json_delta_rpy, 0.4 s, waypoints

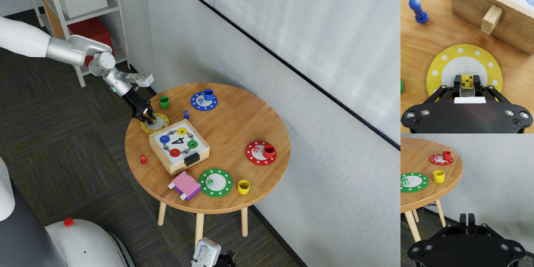R 454 -400 114, 85 35 -39, 43 -89 13, 3. L 512 193 22, 38 -52 -77, -81 -59 1, 15. Camera 223 -614 911, 35 56 -75, 86 -51 2

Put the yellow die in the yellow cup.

{"right": {"position": {"x": -0.1, "y": 0.0, "z": -0.1}, "rotation": {"roll": 0.1, "pitch": 0.0, "yaw": 0.0}}, "left": {"position": {"x": -3.2, "y": -2.9, "z": 20.0}, "rotation": {"roll": 0.0, "pitch": 0.3, "yaw": -0.1}, "grip": 0.13}}
